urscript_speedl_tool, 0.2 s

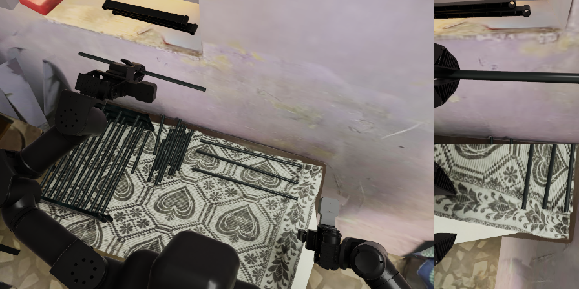R 298 1116 223, 5 94 33, 99 0 -16, 48. L -239 869 672, 24 66 71, -22 75 -63, 12. Camera 1303, 0 90 44, 100 0 0

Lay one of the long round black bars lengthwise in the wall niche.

speedl(in_tool([0.000, 0.000, 0.000, 0.00, 0.00, 0.00]), a=5) # right
rq_move(124) # right
speedl(in_tool([-0.157, -0.188, 0.022, 0.23, 0.00, 0.01]), a=5) # left
rq_move(255) # left
